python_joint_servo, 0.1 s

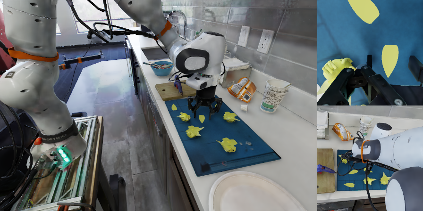R joints 3 21 -6 -119 2 141 109, 589 -32 16, 0 1 -100, 91 -42 0, 61. Camera 289 -535 451, 17 82 -55, 97 -22 -4
arm.servo_j([0.044, 0.367, -0.102, -2.075, 0.043, 2.455, 1.905])
arm.gripper.move(0.061)

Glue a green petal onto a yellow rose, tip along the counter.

arm.gripper.move(0.056)
